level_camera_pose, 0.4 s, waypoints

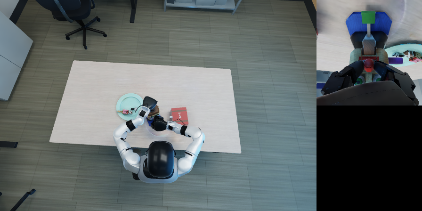R -3 1006 226, -27 71 65, -92 0 -38, 15, tips -8 71 129, -8 92 127, -47 41 57. L -34 934 298, -1 100 2, 62 -1 78, 26, tips 3 66 123, 3 101 129, 45 46 56. Camera 1132, 1 95 32, 100 -1 0
R499751307473571565408500462015t500500500i500500500m500500500 L491733325499600502562499578026t500500500i500500500m500500500

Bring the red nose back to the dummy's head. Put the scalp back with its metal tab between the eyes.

R498751310473571565407500462000 L491733324498600501562500578000
